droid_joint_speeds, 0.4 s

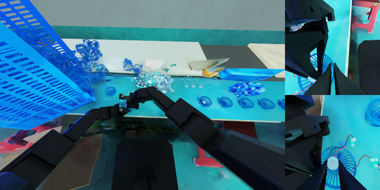R joints -28 -1 46 -60 -10 52 40, 472 128 51, -4 61 -79, 100 4 -1, 22. L joints 5 -32 -32 84 -13 -42 6, 437 118 38, 32 -76 -57, -94 -17 -30, 5. Torso joints 20. Base. Camera 220 26 632, 50 0 -87, 0 -100 0

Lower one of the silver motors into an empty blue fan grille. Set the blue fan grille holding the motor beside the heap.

[-0.02, -0.03, 0.06, 0.15, 0.11, -0.04, -0.17, 0.83, 0.00, 0.00, 0.00, 0.00, 0.00, 0.00, 0.00, 1.00, 0.000, 0.000, 0.000, 0.000]
